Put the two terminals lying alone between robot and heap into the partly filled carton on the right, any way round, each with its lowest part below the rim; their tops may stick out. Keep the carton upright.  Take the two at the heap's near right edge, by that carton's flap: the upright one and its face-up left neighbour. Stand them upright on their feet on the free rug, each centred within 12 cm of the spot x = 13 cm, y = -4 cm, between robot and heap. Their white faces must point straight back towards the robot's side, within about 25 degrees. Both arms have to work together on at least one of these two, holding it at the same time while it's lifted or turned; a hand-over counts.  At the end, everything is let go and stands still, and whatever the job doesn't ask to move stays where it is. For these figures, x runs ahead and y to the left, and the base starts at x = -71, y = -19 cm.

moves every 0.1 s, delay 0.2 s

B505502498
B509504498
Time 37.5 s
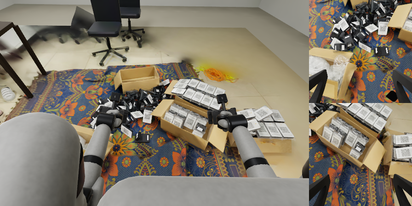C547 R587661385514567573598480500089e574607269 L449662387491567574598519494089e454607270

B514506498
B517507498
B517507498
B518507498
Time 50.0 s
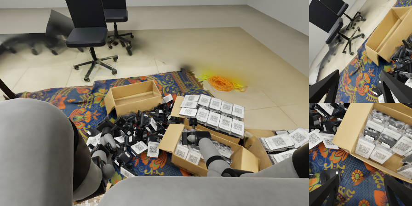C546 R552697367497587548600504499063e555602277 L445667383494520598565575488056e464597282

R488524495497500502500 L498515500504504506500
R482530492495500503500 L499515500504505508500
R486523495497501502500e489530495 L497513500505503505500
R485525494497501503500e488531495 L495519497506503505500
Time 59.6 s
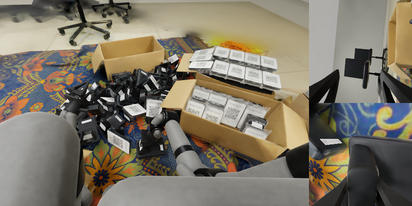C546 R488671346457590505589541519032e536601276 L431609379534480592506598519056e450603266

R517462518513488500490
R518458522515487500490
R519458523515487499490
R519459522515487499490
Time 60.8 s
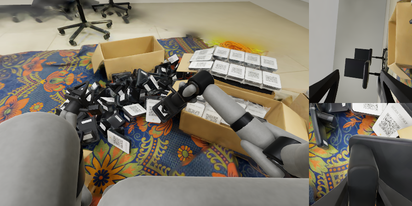C546 R516632368459588525567510574032e579583290 L431609379534480592506598519056e450603266

R535493512501493490490
R538492514501494489490
R527492512501497492490
R526492511501497492490
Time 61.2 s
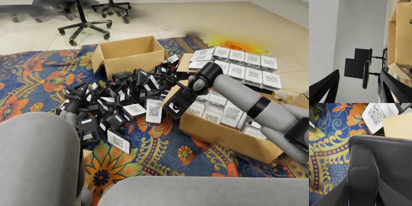C546 R527631370467592520561504580032e586572293 L431609379534480592506598519056e450603266

R530495509500494491490
R536493512500494489490
R530492513502497492490
R528495512501497492490
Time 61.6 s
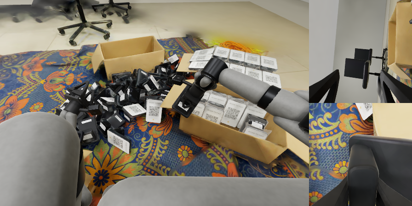C546 R540630373479596516554497584032e589561296 L431609379534480592506598519056e450603266

R530500509500495491490
R527499510500496492490
R525503510500496492490
R525510510500496491490
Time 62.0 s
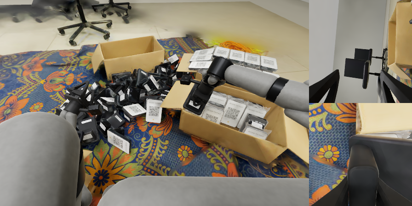C546 R551630376489598515548492587032e590555297 L431609379534480592506598519056e450603266

R519518507500497493490
R505520504500498497490
R499517503
R496515502500499499490
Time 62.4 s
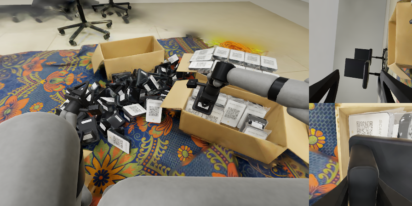C546 R561637378499599514545488589032e589554298 L431609379534480592506598519056e450603266

R498512503
R498509503
R497508502
R498507503
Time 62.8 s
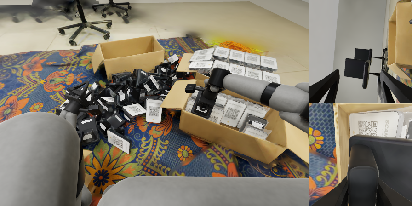C546 R561643378499599513544489589032e587557299 L431609379534480592506598519056e450603266

R498506504501500499490
R498505505
R497504505
R498502504
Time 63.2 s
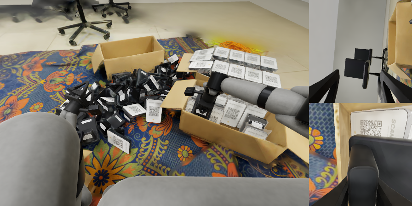C546 R561646377500599513543489589032e586559299 L431609379534480592506598519056e450603266

R499499505
R499496506
R499496506
R499496506
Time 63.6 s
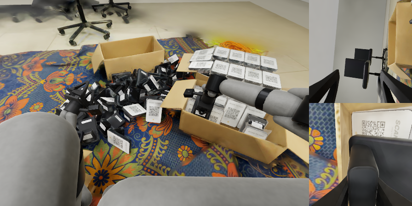C546 R560648377500599512543489590032e585560299 L431609379534480592506598519056e450603266

R499496506
R499497504
R499498503
R500498502
hold
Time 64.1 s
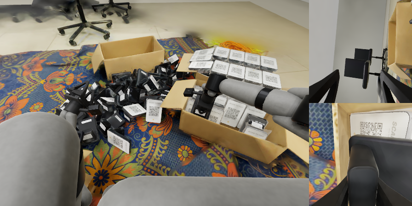C546 R560647378500599513543488589032e585560299 L431609379534480592506598519056e450603266

hold
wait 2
R501501500499500500525
R501501500499500500525
R500501500499500500522
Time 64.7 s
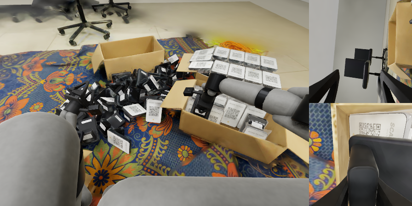C546 R560647379500599514543487589033e584559299 L431609379534480592506598519056e450603266

R498503498
R498503498
R499503498
R500502498
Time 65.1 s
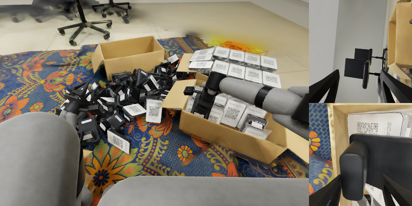C546 R560646379501599514543487589055e584559299 L431609379534480592506598519056e450603266

R500486496
R500470494
R491469492502500504500
R483479489503501507500
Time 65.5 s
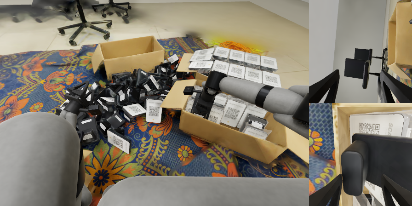C546 R559643378500599513543488589055e585558299 L431609379534480592506598519056e450603266

R476494482502501509500
R472499481502501510500
R484501488502502506500
R483505488502501507500
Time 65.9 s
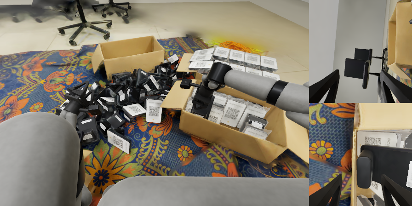C546 R549633375489598519543488589055e591556296 L431609379534480592506598519056e450603266

R475507486502501510500
R470508483502501510500
R467509484503500511500
R466508485503500512500
